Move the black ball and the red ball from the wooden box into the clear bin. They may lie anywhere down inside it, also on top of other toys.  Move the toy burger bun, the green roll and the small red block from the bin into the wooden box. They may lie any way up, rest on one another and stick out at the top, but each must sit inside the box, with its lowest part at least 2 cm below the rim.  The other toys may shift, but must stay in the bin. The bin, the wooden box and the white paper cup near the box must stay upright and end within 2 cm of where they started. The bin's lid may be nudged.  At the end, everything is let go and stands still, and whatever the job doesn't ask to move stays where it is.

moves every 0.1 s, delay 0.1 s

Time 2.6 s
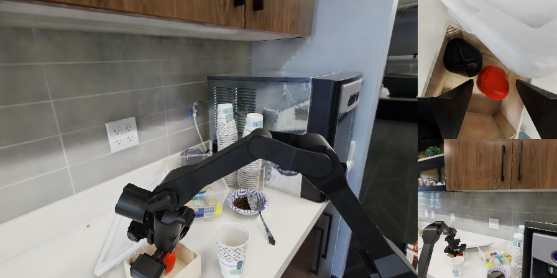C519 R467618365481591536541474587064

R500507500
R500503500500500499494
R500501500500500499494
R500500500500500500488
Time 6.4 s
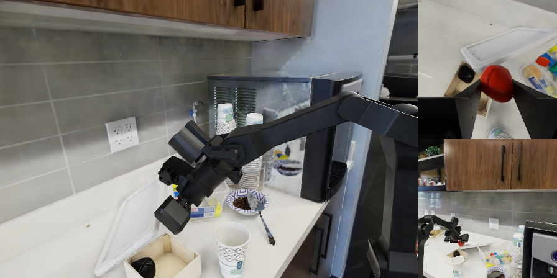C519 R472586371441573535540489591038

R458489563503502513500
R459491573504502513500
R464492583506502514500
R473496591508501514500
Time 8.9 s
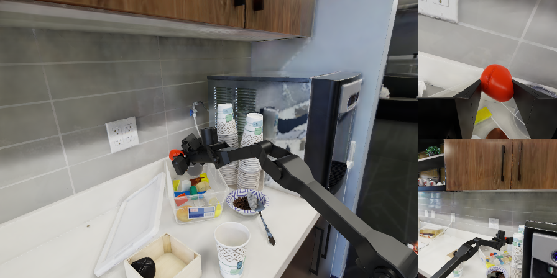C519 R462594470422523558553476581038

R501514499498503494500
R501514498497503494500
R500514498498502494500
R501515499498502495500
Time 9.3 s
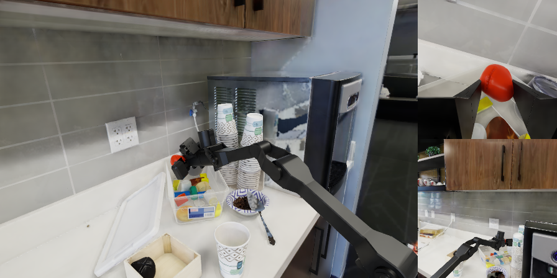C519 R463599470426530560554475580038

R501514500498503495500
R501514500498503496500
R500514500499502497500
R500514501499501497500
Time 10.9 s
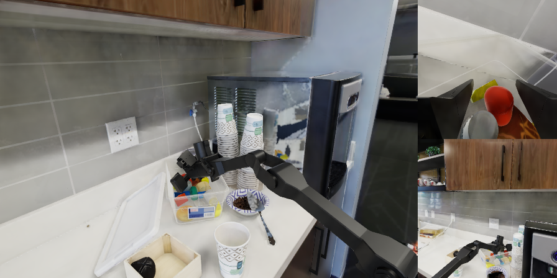C519 R463613470432539562555472579064

hold
R500495500
R501491499
R501485498
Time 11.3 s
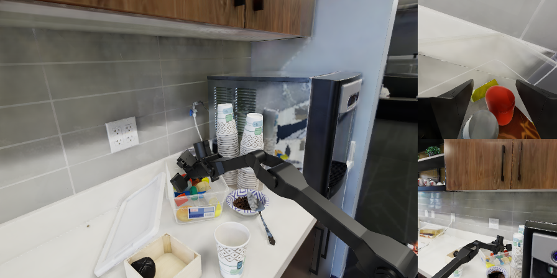C519 R463612470432539561555472579064

R502483497
R502478494501501499494
R503473492501501499494
R502467486502502497500
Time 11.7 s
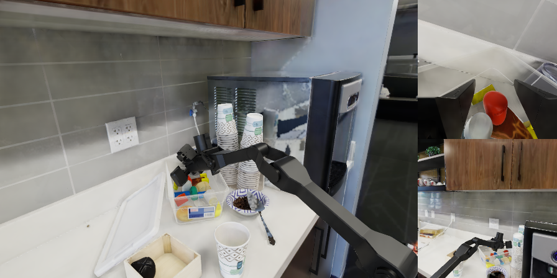C519 R464604468432539562555472578057

R503464482503502496500
R502478488502502497500
R501493496
R501503501
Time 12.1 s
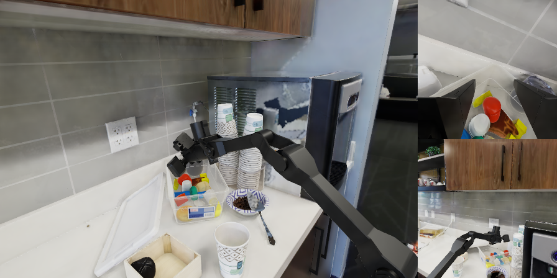C519 R464593463434539565555467576057

hold
hold
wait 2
R501504498499499499500
R501511493497495495500
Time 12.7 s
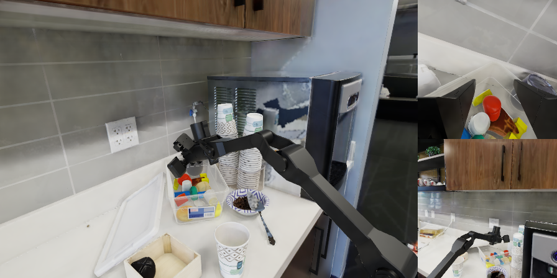C519 R464594463435540564555467576057

R502520487494491489500
R505527481491487485500
R508530476489485484500
R510530471488484485500
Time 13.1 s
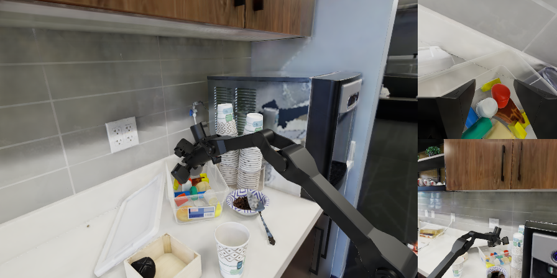C519 R466602457435556551540468586057

R512526469487484486500
R512520470488486489500
R510513475491488492500
R506508485494493496500
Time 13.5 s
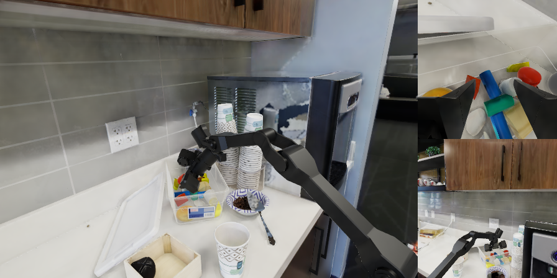C519 R471611444438575524514480597057

R502502494498497498500
hold
hold
hold
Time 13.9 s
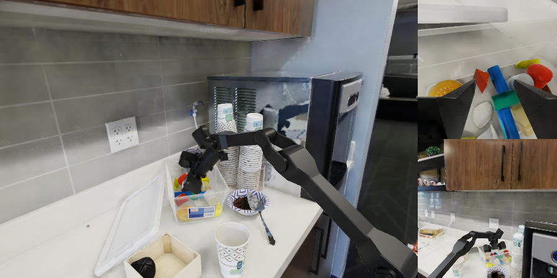C519 R472612442439576521512482598057

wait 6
R498504498499499501495
R497509497498499501495
R496513496497498501491
R495513496497498500491
R495511497498499501495
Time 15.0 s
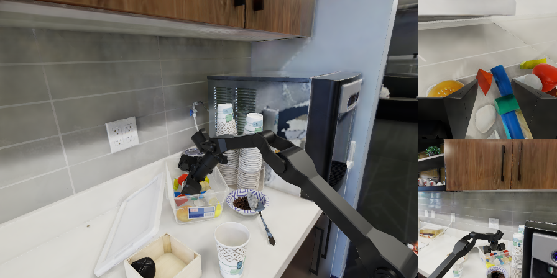C519 R470615441437576518510485598044

R496511498498499501494
R497512499498499500491
R497511499
R499510500
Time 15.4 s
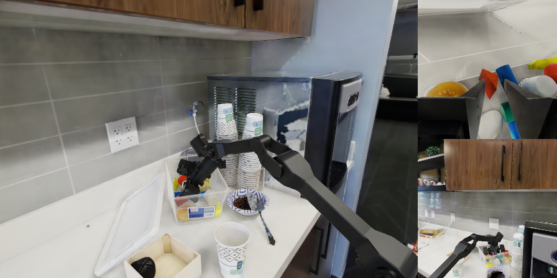C519 R469620440437576515509487599032

R498508500
R499506500
R500506500
R500503500500500500495
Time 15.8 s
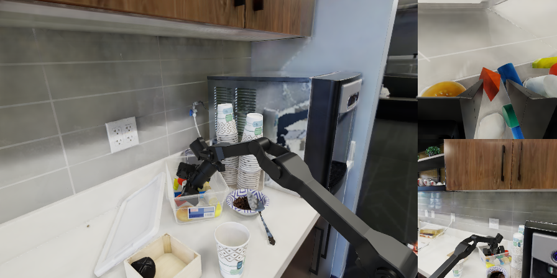C519 R468623440437576515508487599034

R500502500499500500495
R500501501500500500491
R500500500500500500491
R501501499500500500491
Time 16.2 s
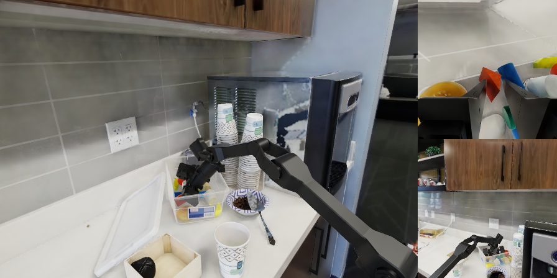C519 R468623440437576515508487599022

R500501500500500500491
R500501500500500500495
R500501500500500500492
R501501499499500500495
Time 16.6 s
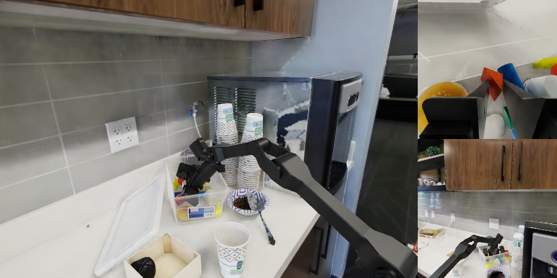C519 R468623440437576515508487599017

R500500500500500500495
R501496500500501500505
R502492499
R502487499
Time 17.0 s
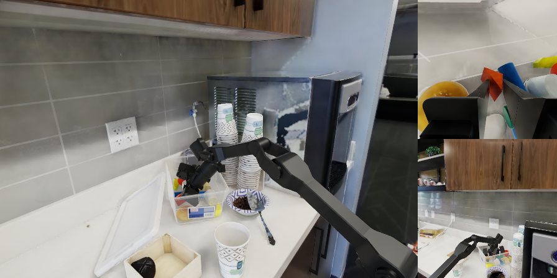C519 R469623440437576515509488599016

R501482499
R500476498500501501500
R499472497500503502500
R495465496501505503500
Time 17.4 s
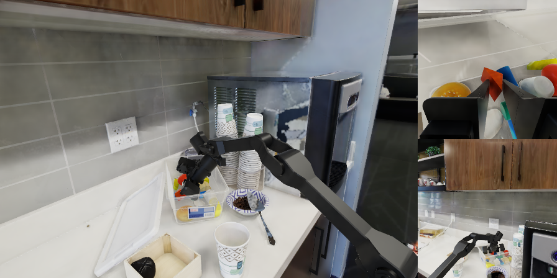C519 R469614440436576516511488599016

R493463494501507503500
R491458493501509505500
R490455492501510505500
R490454492501510505500
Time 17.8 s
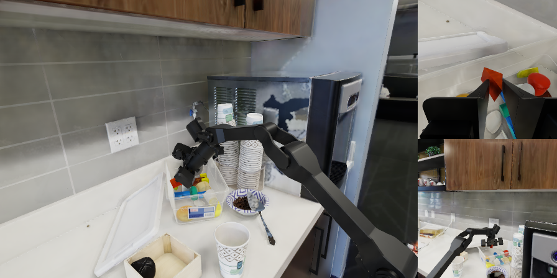C519 R466601437435573523521488597016

R491453493502510505500
R495471495501506503500
R499490499
hold
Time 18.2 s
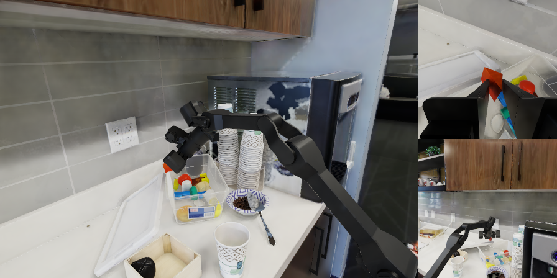C519 R463586435435569532532487594016

hold
R499498500
R499498500
hold
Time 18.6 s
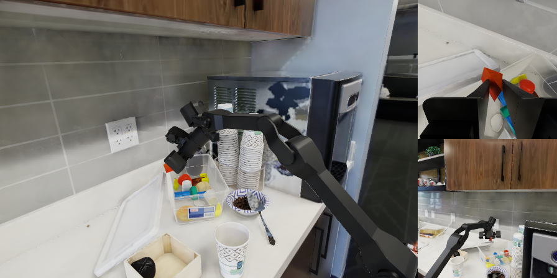C519 R463587436435569532532487594016

hold
hold
R499500494499500500500
R498501481495502500500
R495503462489504499500
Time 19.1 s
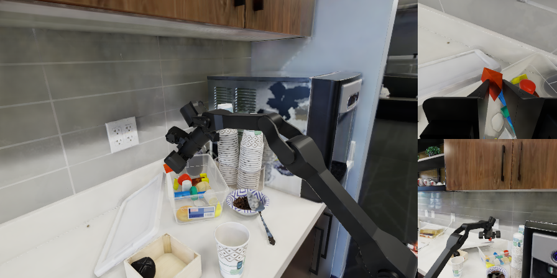C519 R463587434435570531532488594016

R495504445485507497500
R499506431482509496500
R506508422481511495500
R515510420481512493500
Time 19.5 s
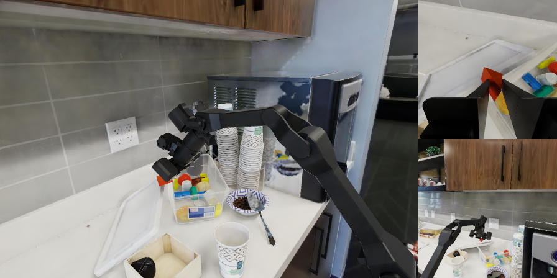C519 R462588410441578522542506591016

R522511420483513492500
R528512424485513492500
R531513434488513492500
R531512446490511493500
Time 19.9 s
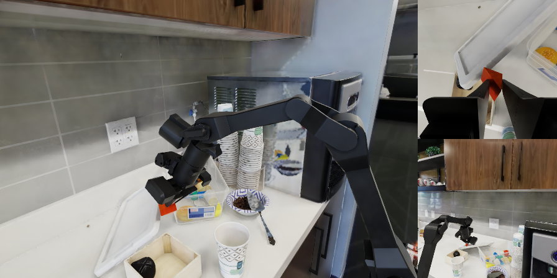C519 R471592378454588512558519579016

R526510461493508494500
R517506478496505497500
R507503491
R501500498
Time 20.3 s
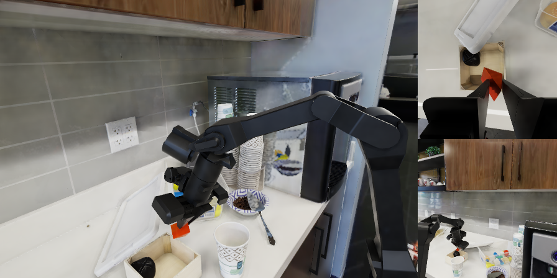C519 R480595364461592509567521571016

hold
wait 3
R498504499502501497500
R495510497504502494500
R494513495504503493500
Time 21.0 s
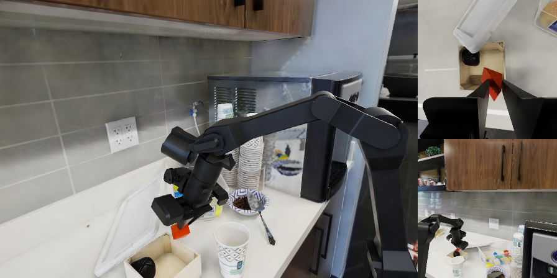C519 R480596364463592511568519571016

R494512496504503494500
R494512496504503494500
R494512496504503494500
R494512496504503494500
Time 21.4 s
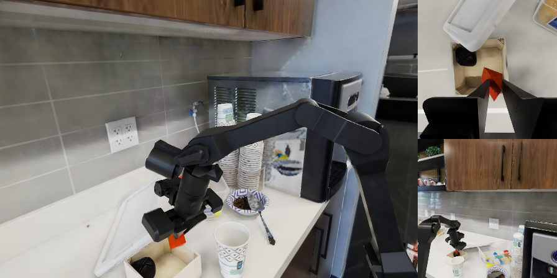C519 R477601362472594518572508569016

R494512496504503493500
R494513496504503493500
R494512495504503494500
R495513496504503494500
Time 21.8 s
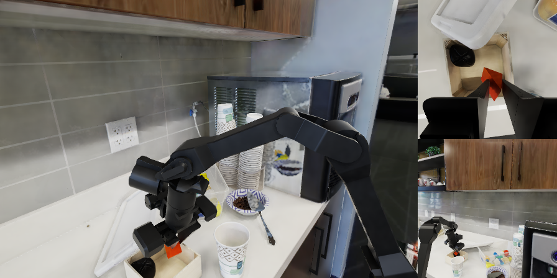C519 R475606361482595524575497566016

R495512496504502494500
R496513497503502495500
R496513497503502495500
R496513497503502496500
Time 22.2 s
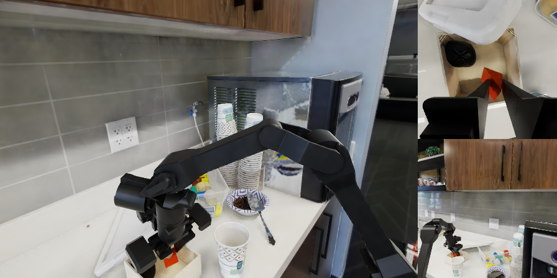C519 R473611359490595529576488564016

R497514498502502496500
R498515498501501497500
R498514499
R499509499
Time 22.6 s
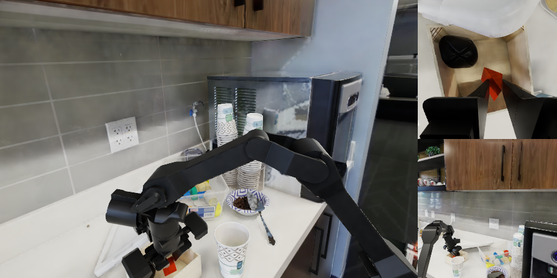C519 R472616358495595532577483562016

R499508499501501499500
R500508500
R500510500
R500509500
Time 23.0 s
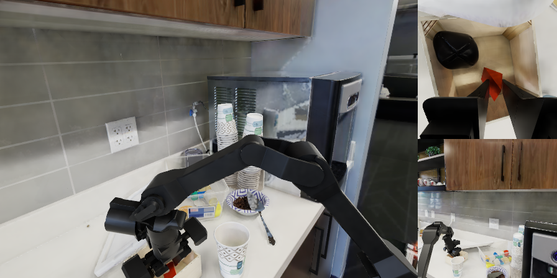C519 R472620358496594533577482561016

R500506500500500500514
R500503500500500500514
R500501500500500500509
hold
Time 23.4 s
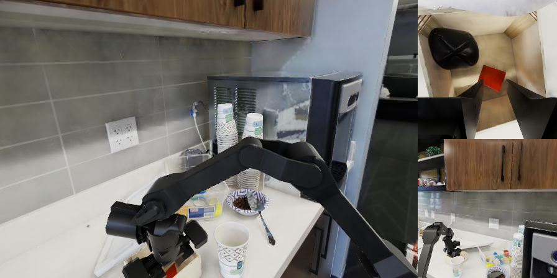C519 R472621358496594533577482561031

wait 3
R500497500
R500494500
R499489500
R499487500
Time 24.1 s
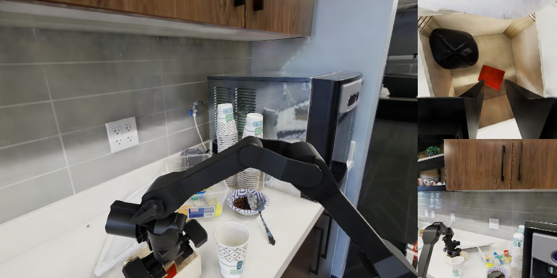C519 R472620358497594533577481561030

R499484501500499501514
R499482501500498501514
R499488501500499501506
R499495500
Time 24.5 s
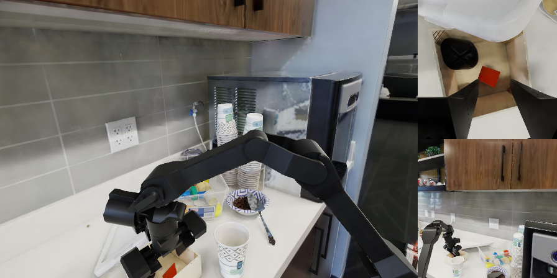C519 R472614358495594533576482562045

hold
hold
R499501500499498500500
R497502500498495502500
R493504499496490505500
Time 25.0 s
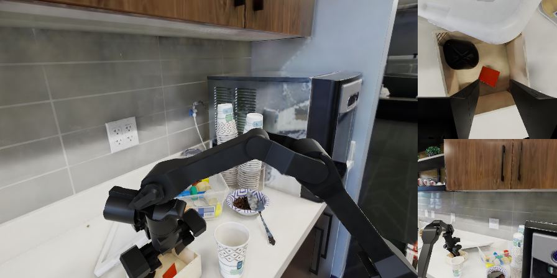C519 R471614358494595532576483563044

R491504500494484509500
R490503500494479511500
R489500500495476514500
R489497499498474515500
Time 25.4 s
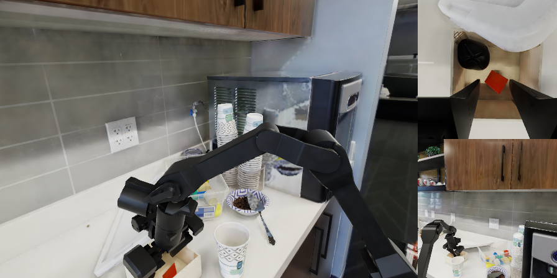C519 R468615358476595521561498580044

R491494499500474517500
R494490499503474517500
R497489499505476517500
R498489498506480515500
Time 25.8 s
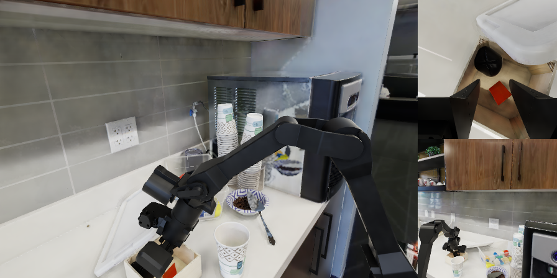C519 R465613358450586508528508596044

R500491499505485511500
R501494499503491507500
R500497499501496503500
hold
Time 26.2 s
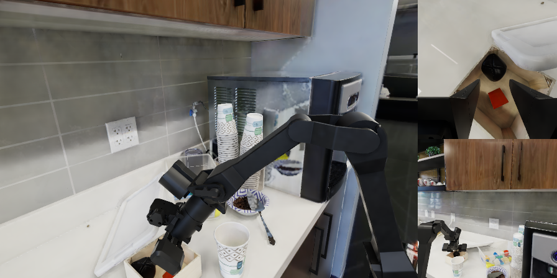C519 R464610358437578502509505599044

hold
hold
hold
R497505501501499500512
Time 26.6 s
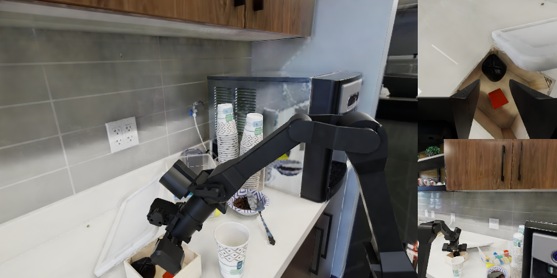C519 R464610358437578501509506599044

R494509502502499500512
R493512502503499499506
R493512502
R493512502502499499500
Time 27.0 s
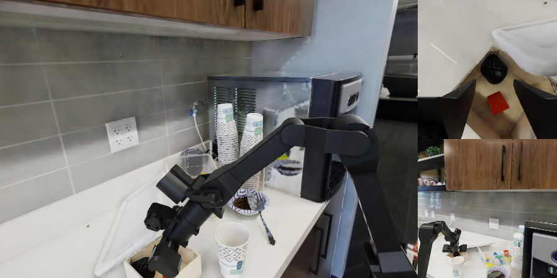C519 R462613358437578502508503600056

R493512502
R493512502
R493511501501500499500
R494509500
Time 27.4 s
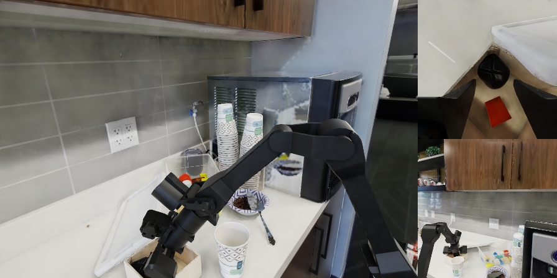C519 R460618359438578503507502600056

R495508500
R497507501
R497505501
R498503500500499500494
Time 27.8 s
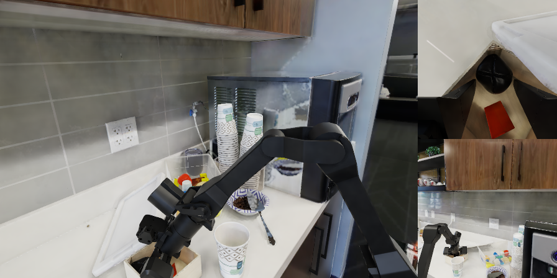C519 R458621359438579504507501600056

R499502500500499500494
R500502500500500500488
R500502500500500500488
R501502501500500499488
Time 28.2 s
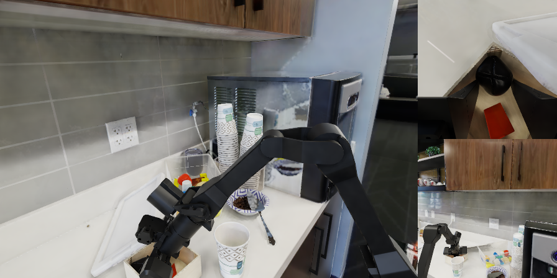C519 R457621359438578503506501600044

R501502501500500499488
R501502500500500499488
R501502500500500500488
R500502501500500500488
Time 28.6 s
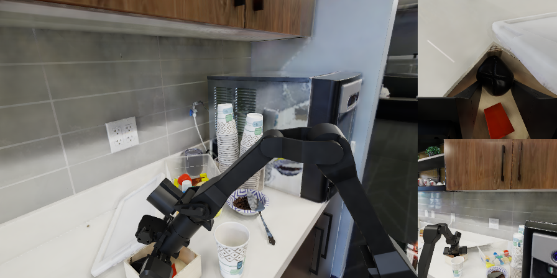C519 R457621359438578503506501600038

R501503500500500500494
R500502500500500500494
R503499500500500499494
R505495499500500499504
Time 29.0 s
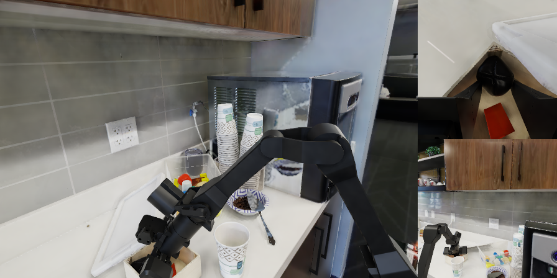C519 R457621359438578503506501600038

R508490499
R510486499500501501500
R513481498
R514476497500502501500
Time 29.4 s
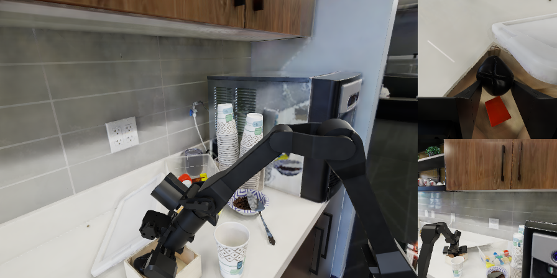C519 R461616358438578503507501600038

R516469496501503502500
R517465495502504502500
R518460496503505502500
R518458497504506503500
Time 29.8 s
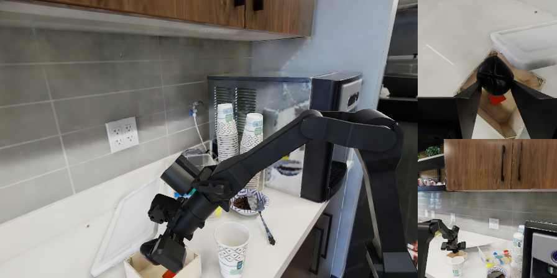C519 R467603357436577507511500599038

R518457499504506503500
R519457500503506503500
R512474500501503502500
R504491500
